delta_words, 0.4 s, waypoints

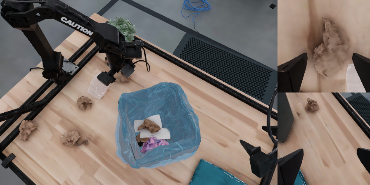R 323 516 94, -32 74 60, 88 0 47, 79. L -100 692 398, 0 100 1, -62 1 -78, 63. Camera 710, -1 91 41, 100 1 0

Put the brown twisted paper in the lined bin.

R right 0 tipaway 0 open 1 L left 1 down 8 tipaway 0 close 1
